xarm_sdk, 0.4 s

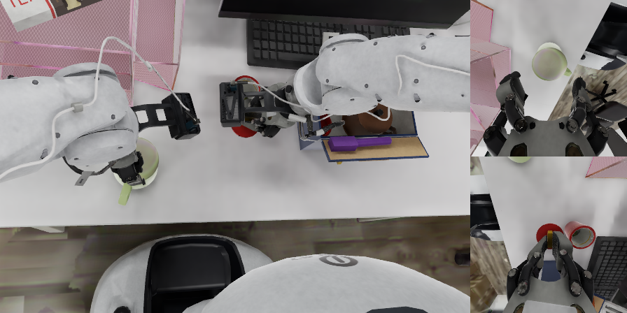R 380 -25 113, -1 37 -93, 100 0 -1, 9. L 309 191 135, 4 -17 -98, -97 -26 0, 92. Camera 151 189 851, 20 -24 -95, -4 -97 24
right.set_servo_cartesian([379.5, -25.2, 113.1, -179.4, -21.5, 89.5])
right.set_gripper_position(63)
left.set_servo_cartesian([308.9, 191.4, 135.3, 179.8, -10.1, -74.8])
left.set_gripper_position(651)

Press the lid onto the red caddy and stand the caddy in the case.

right.set_servo_cartesian([412.9, -37.7, 141.0, -179.7, -21.9, 82.7])
right.set_gripper_position(0)
left.set_servo_cartesian([308.4, 191.8, 136.2, 179.8, -10.1, -74.8])
left.set_gripper_position(653)
